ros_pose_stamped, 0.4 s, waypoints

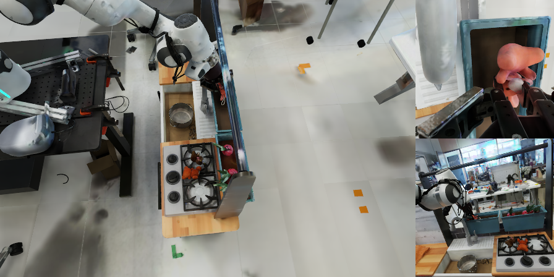R 831 -62 282, 38 -7 -92, 93 1 38, 23. Camera 717 -680 1100, 4 44 -90, 100 -7 1
pose: {position: {x: 0.8311, y: -0.0620, z: 0.2819}, orientation: {x: 0.694, y: 0.693, z: 0.112, w: 0.161}}
gripper: {position: 0.0230}

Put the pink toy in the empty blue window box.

pose: {position: {x: 0.8355, y: -0.0599, z: 0.2783}, orientation: {x: 0.696, y: 0.694, z: 0.113, w: 0.148}}
gripper: {position: 0.0000}
